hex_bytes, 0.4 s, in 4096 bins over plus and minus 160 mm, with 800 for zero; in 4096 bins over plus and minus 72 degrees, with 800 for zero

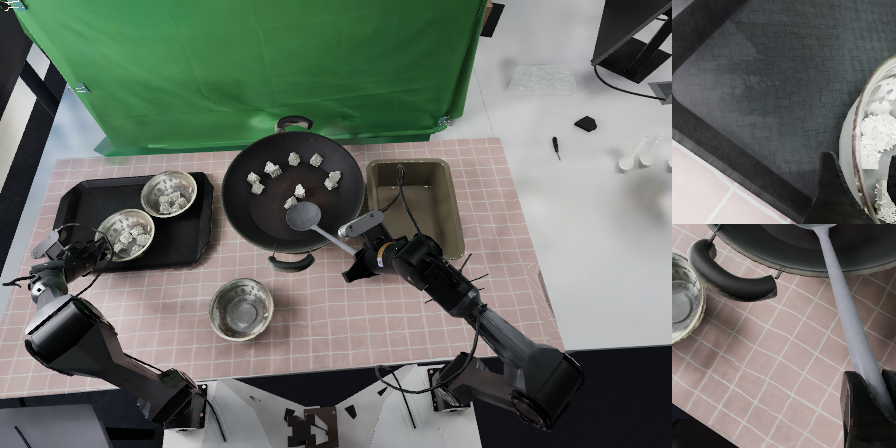R 47 774 325, -34 86 37, 82 8 57, 15. L -616 956 419, -12 78 61, 73 -35 58, 33. Camera 1026, -1 89 46, 100 1 0

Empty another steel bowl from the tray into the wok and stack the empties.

7FD7FE8087FD7FC7FEFFF7CB7D88D78107FB7FDC98
